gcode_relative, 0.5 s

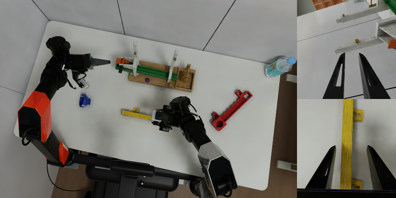R 262 -51 66, 2 72 -70, 100 3 5, 44. L 414 177 240, 24 -97 -11, 21 16 -96, 21. Camera 163 -35 1047, 17 3 -98, 21 -98 1

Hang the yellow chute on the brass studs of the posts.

T1 G91 G1 X-3.9 Y-4.6 Z-5.6 A-0.4 B1.9 C-0.7 S45.0
T2 G91 G1 X0.0 Y0.0 Z0.0 A0.0 B0.0 C0.0 S22.4
